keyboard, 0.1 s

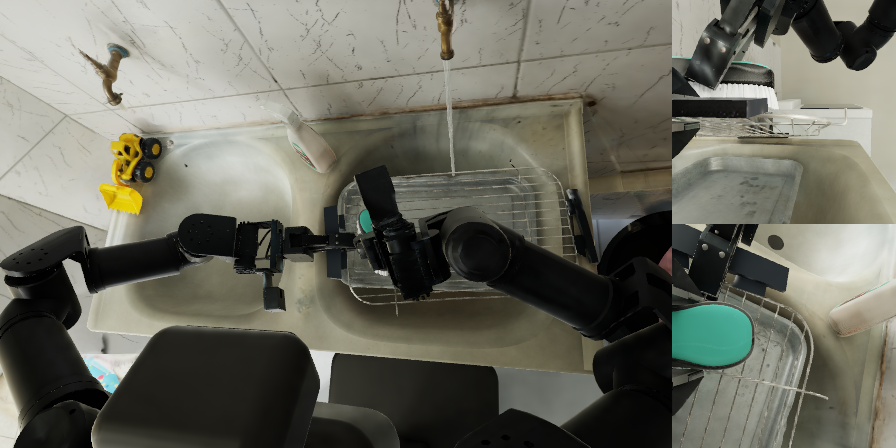R -140 716 200, -34 85 40, 92 22 33, 50. L -203 741 201, 99 10 1, -10 99 1, 14. Camera 867, -28 91 29, 96 29 0

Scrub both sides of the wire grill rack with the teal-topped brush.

R> d1 f2 s1 x48 L> d1 r2 x14
